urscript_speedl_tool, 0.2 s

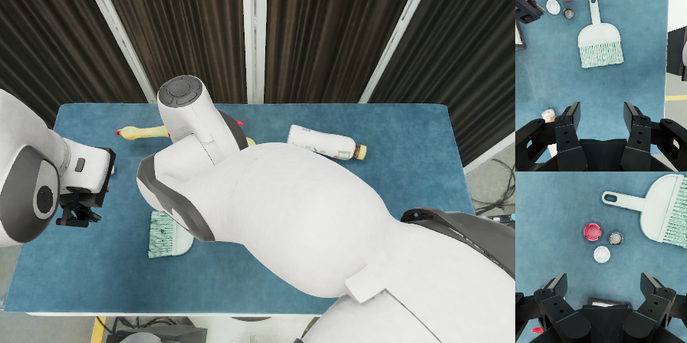R -121 758 316, -1 100 0, -97 -1 -26, 85. L -313 631 204, 0 100 0, -9 0 -100, 50. Camera 887, 0 92 39, 100 0 0

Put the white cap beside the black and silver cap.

speedl(in_tool([0.000, -0.002, -0.002, 0.00, 0.00, 0.00]), a=5) # right
rq_move(1) # right
speedl(in_tool([0.000, 0.000, 0.000, 0.00, 0.00, 0.00]), a=5) # left
rq_move(106) # left
